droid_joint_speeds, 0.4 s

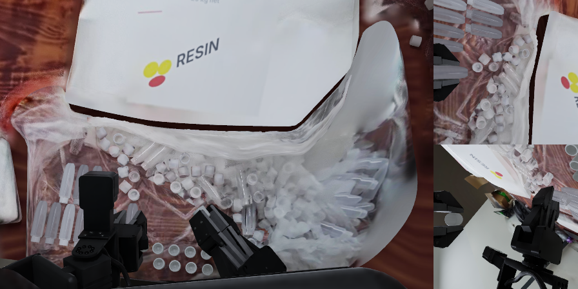R joints 41 -20 35 -114 138 19 -11, 234 13 196, 82 57 0, -37 53 77, 19. L joints 29 21 -14 -131 46 60 38, 259 139 61, 48 -13 -87, -12 -99 8, 19. Camera 151 6 915, 26 -2 -97, -7 -100 0

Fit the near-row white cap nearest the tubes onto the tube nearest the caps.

[0.00, 0.00, 0.00, 0.00, 0.00, 0.00, 0.00, 0.95, 0.27, -0.40, 0.30, -0.31, 0.51, -0.36, 0.15, 0.95]
